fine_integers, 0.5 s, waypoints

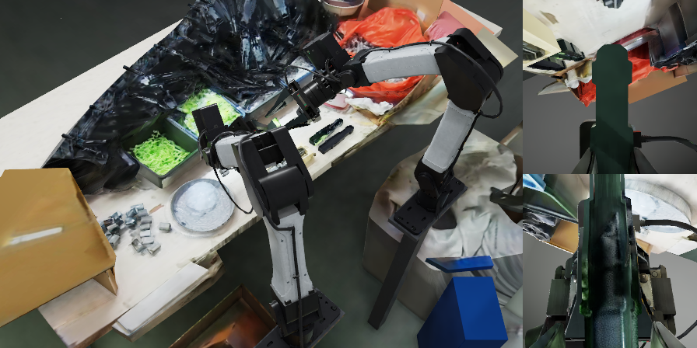R 339 -52 155, 29 85 -45, -92 12 -38, 44. L 356 -42 112, 5 -91 -40, 92 -11 37, 18. Camera -243 588 1083, 43 -44 -79, -70 -71 1
33904,-5245,15531,-15374,13873,5004,4381,35571,-4154,11174,16886,11713,-7002,1823

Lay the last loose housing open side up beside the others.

33901,-5239,15424,-15391,13903,5042,1050,35590,-4131,11140,16902,11715,-6963,616
